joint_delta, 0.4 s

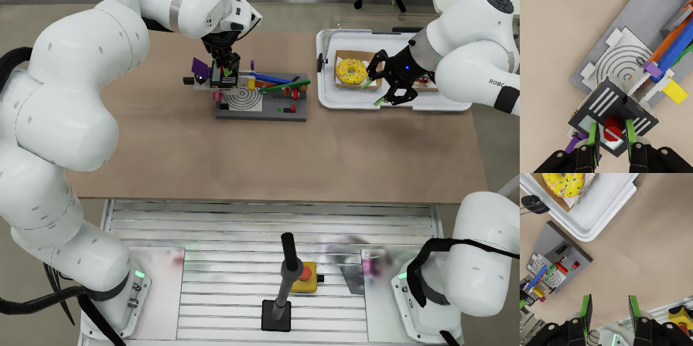R joints -110 48 128 -145 -17 127 81, 405 -243 200, 6 42 -91, -72 -61 -33, 48. L joints -25 6 0 -110 -2 119 25, 531 142 137, -2 -3 -100, -73 -68 3, 34. Camera -208 25 1051, 42 1 -91, 2 -100 0

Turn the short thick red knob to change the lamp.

R500500500500500500500501 L500501500500500501499466
